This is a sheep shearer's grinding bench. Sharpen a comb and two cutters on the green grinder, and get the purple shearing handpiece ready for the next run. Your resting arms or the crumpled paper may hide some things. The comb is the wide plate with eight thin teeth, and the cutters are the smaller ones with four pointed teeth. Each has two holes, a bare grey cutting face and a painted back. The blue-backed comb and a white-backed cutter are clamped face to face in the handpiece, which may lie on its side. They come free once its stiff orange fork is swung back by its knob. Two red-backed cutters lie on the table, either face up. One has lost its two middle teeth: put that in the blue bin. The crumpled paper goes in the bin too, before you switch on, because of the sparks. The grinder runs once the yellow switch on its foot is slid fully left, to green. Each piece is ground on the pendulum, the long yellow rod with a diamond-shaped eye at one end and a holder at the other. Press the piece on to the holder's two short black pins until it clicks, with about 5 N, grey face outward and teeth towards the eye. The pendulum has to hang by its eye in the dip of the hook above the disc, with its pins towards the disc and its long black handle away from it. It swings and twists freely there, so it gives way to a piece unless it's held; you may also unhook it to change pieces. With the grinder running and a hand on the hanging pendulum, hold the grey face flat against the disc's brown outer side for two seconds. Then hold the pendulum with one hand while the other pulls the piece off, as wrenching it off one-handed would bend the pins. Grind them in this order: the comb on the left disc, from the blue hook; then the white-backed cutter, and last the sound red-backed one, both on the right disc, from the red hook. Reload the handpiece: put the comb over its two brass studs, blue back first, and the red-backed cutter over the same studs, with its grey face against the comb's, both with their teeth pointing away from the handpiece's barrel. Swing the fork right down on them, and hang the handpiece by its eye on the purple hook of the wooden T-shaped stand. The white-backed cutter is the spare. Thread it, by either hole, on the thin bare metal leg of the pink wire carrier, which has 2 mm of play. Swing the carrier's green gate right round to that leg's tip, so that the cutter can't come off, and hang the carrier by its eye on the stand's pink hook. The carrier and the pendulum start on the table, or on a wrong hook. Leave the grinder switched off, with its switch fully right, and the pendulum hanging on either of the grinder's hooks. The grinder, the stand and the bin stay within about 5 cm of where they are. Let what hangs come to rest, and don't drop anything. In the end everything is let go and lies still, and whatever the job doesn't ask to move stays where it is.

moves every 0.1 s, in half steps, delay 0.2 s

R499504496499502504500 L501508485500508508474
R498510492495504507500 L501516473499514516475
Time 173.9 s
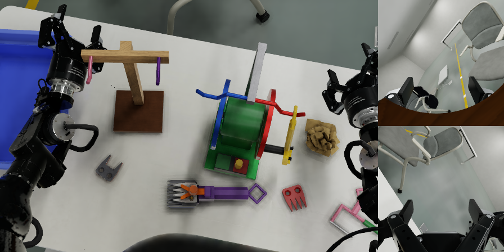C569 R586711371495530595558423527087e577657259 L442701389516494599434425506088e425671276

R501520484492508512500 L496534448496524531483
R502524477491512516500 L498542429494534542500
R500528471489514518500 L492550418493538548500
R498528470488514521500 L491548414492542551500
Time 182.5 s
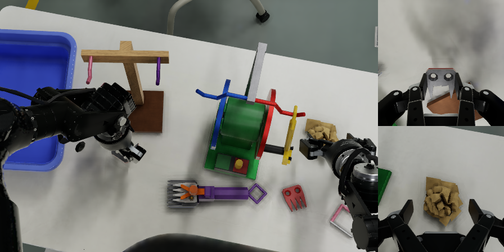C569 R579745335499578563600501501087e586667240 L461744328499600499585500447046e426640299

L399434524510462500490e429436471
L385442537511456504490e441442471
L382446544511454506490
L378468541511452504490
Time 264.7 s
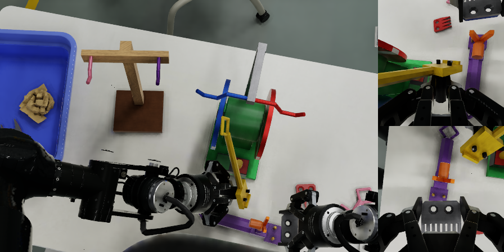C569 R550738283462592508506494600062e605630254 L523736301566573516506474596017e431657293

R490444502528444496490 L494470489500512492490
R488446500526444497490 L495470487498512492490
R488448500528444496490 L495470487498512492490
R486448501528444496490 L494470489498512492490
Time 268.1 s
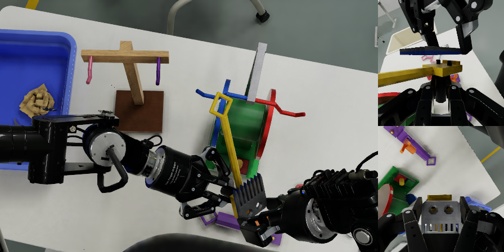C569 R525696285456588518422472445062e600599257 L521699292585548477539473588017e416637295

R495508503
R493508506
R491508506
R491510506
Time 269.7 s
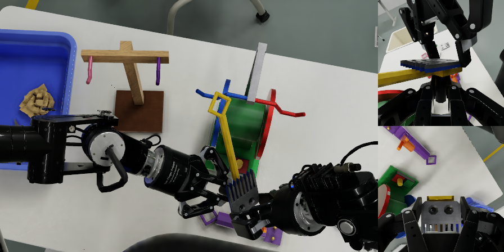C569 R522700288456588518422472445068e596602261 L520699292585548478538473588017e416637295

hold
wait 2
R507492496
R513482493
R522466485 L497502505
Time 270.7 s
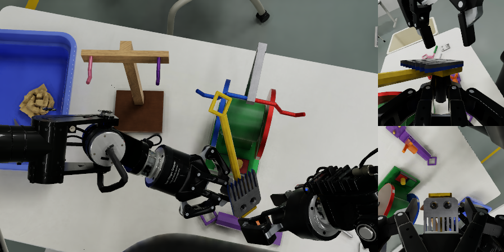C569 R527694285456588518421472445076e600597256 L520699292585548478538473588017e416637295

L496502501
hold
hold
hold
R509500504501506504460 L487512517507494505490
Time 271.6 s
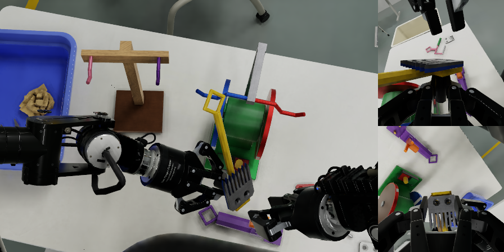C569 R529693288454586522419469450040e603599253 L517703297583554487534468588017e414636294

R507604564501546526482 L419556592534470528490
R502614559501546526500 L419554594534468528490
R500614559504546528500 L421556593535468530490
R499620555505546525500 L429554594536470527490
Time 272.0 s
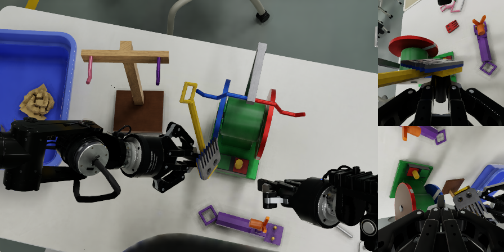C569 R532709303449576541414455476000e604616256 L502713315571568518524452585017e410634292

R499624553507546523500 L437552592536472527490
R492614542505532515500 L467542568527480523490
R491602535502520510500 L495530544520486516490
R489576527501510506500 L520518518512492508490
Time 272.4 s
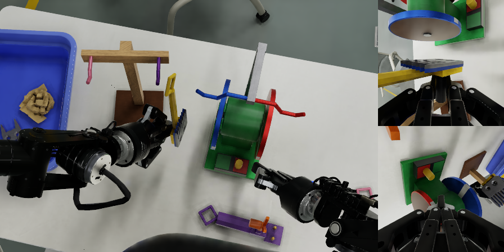C569 R534731317453564561419441500000e597641256 L488722335549571550518436574017e412639292

R489562515 L529512504507496503490
R491540508 L530504496
R493526506 L524502495
R494512501 L514500497
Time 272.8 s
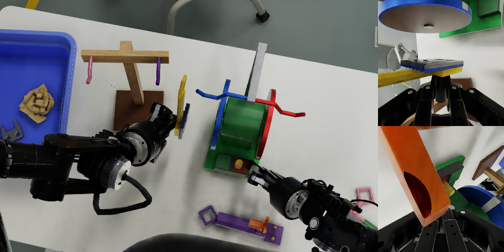C569 R534745322456562565421438505000e588654255 L490726338542570558518431570017e418645294

R496504499 L504500499
hold
hold
hold
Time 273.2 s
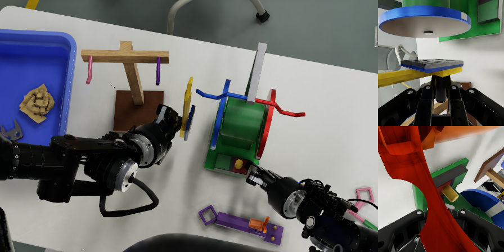C569 R533747323455562565422438505000e585657255 L493726338542570558518431570017e420646294

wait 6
R491500504
R479498508
R473498509
R471496510
R473496509
R471496510
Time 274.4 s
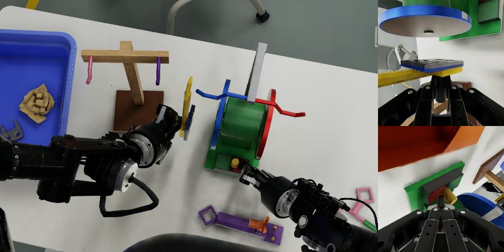C569 R530748323456562564421438506000e583657255 L493726338542569559518431570017e420646294

R473496509
R477494507
R483494506
R485494505
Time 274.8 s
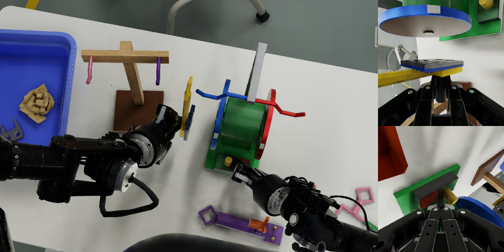C569 R526748325456563565421439506000e580658256 L493726338542569559518431570017e420646294

R489494504
R489494504
R489494504
R488494502
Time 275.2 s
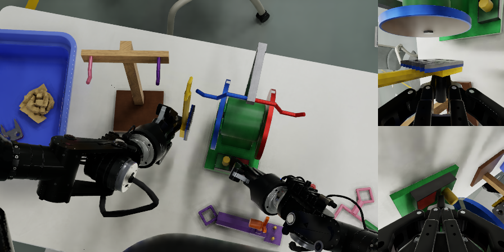C569 R525748325457563565421439506000e579658257 L493726338542569559518431570017e420646294

R488494502
R488494502
R488494502
R488492502
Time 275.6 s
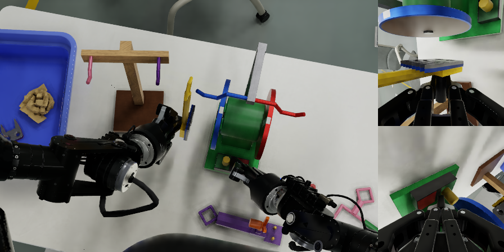C569 R525748325457563565421439506000e579658257 L493726338542569559518431570017e420646294

R488492502
R488494500
R488494500
R488494500
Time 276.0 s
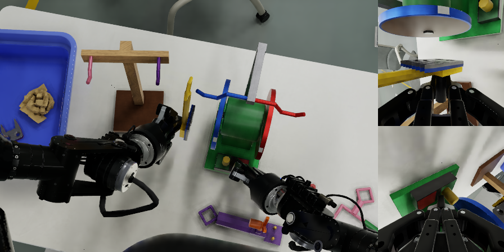C569 R525748325457563565421439506000e579658257 L493726338542569559518431570017e420646294

R488494500
R488494500
R488494500
R488494500
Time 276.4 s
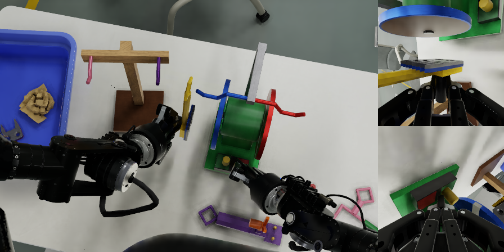C569 R525748325457563565421439506000e579658257 L493726338542569559518431570017e420646294

R488494500
R488494500
R488494500
R488494500
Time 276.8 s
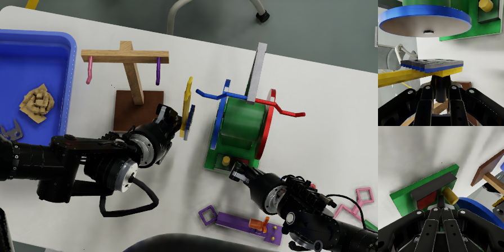C569 R525748325457563565421439506000e579658257 L493726338542569559518431570017e420646294

R488494500
R488494500
R488494500
R488494500
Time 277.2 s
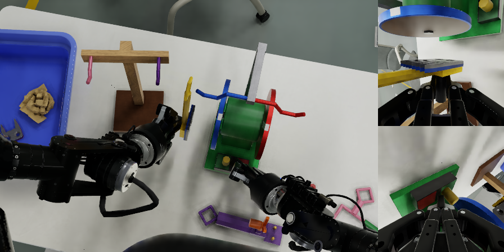C569 R525748325457563565421439506000e579658257 L493726338542569559518431570017e420646294

R488494500
R488494500
R488494500
R488494500
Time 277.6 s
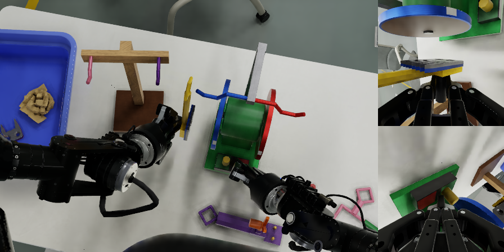C569 R525748325457563565421439506000e579658257 L493726338542569559518431570017e420646294

R488494500
R488494500
R488494500
R488494500
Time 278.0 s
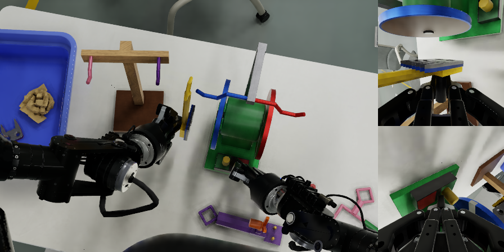C569 R525748325457563565421439506000e579658257 L493726338542569559518431570018e420646294

R488494500
R488494500
R488494500
R488494500
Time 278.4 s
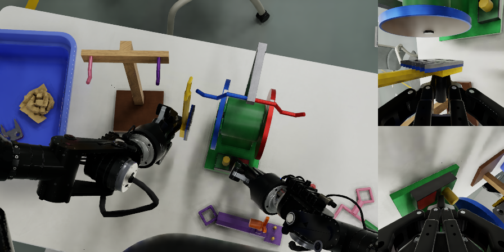C569 R525748325457563565421439506000e579658257 L493726338542569559518431570018e420646294

R488494500
R488494500
R488494500
R488494500
R488494500
R488494500
R488494500 L506502499
R488494500 L512504498
R488494500 L517504494
R488494500 L517502494
R488494500 L517502494
R488494500 L517504494498500498490
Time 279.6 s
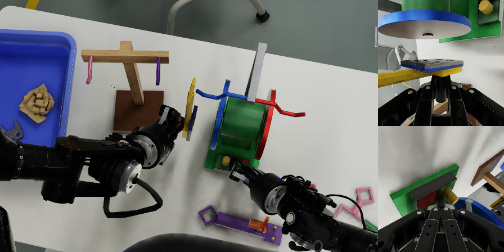C569 R525748325457563565421439506000e579658257 L494726338541570559518430570018e421647295

R488494500 L515504495e516492511
R488494500 L513504495e519492513
R488494500 L518498498
R488494500 L520500498
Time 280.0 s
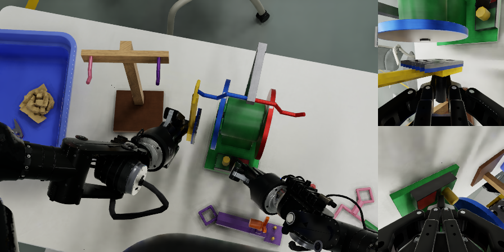C569 R525748325457563565421439506000e579658257 L497728336541570558517432571018e424647296

R488494500 L516506497
R488494500 L516506497
R488494500 L515506495
R488494500 L517506493e522494510
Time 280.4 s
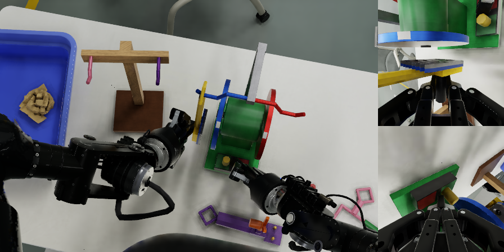C569 R525748325457563565421439506000e579658257 L500728336542570558517431570018e427648297

R488494500 L517506494e525492513
R488494500 L520500500
R488494500 L516498499
R488494500 L507506496
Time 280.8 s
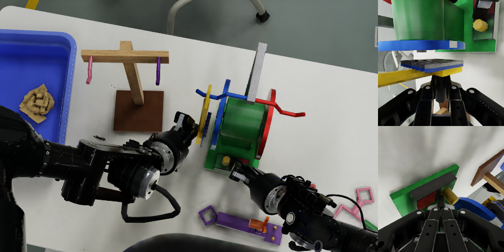C569 R525748325457563565421439506000e579658257 L502730335541570558517431571018e430648298

R488494500 L504512499
R488494500 L504516497e520496508
R488494500 L505516495e522494508
R488494500 L509510502
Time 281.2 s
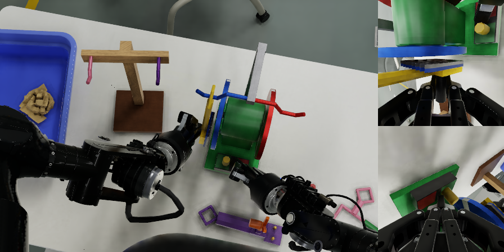C569 R525748325457563565421439506000e579658257 L503731335541570558517431571018e432649298

R488494500 L506510501
R488494500 L502508498
R488494500 L500500500500500500490
R488494500
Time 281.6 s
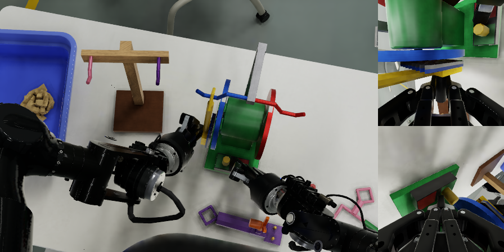C569 R525748325457563565421439506000e579658257 L504733336542569559517430570017e435648299

R488494500
R488494500
R488494500
R488494500
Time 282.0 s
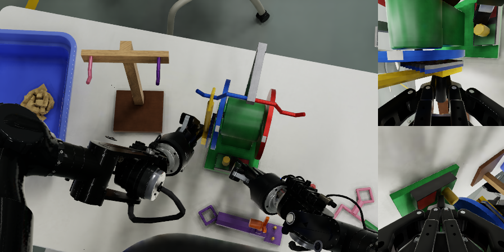C569 R525748325457563565421439506000e579658257 L504733336542569559517430570017e435648299

R488494500
R488494500
R488494500
R488494500
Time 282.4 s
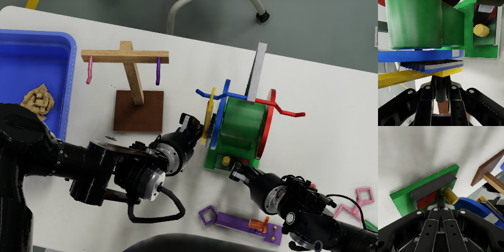C569 R525748325457563565421439506000e579658257 L504733336542569559517430570017e435648299

R488494500
R488494500
R488494500
R488494500
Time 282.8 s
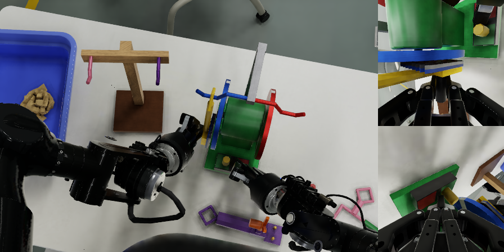C569 R525748325457563565421439506000e579658257 L504733336542569559517430570017e435648299

R488494500
R488494500
R488494500
R488494500
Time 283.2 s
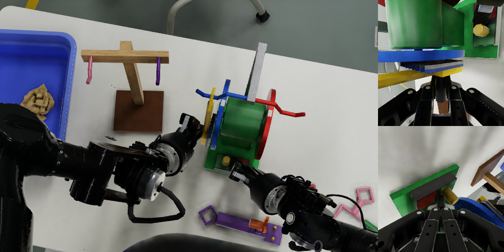C569 R525748325457563565421439506000e579658257 L504733336542569559517430570017e435648299

R488494500
R500496498 L501502496498500498490
R509498496 L504502491496500499490
R511486492 L505502493
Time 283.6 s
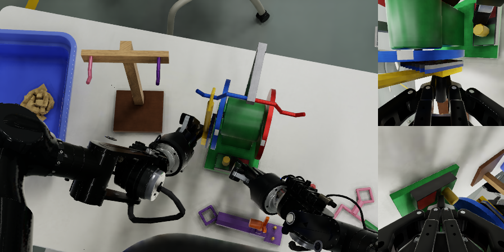C569 R525748325457563565421439506000e580658257 L504733336542569559517431570017e435648299

R508476488 L505502495498500498490
R508462490 L505502497e512488508
R510454490 L505502497497500496490e514488509
R511470496
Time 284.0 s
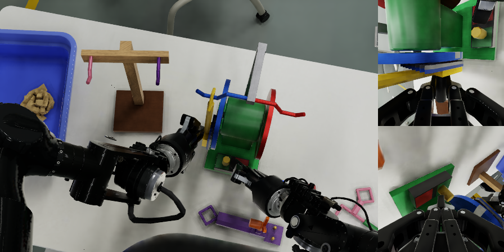C569 R525744323455562564422438505000e583656257 L505733335543570557516432571017e435648299

R509490502
R506500501
R504500501
R504500501
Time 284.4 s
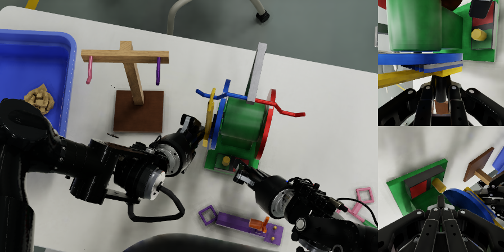C569 R526740322455562565422438505000e587652257 L505733335544570557515432572017e436647300

R504500501
R504500501
hold
hold
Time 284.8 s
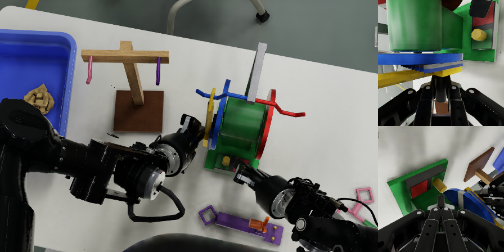C569 R526740322455562565422438505000e587652257 L505733335544570557515432572017e436647300

hold
hold
hold
hold
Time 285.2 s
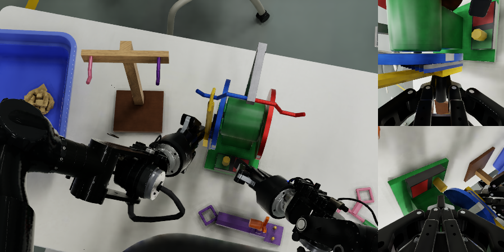C569 R526740322455562565422438505000e587652257 L505733335544570557515432572017e436647300

hold
hold
hold
hold
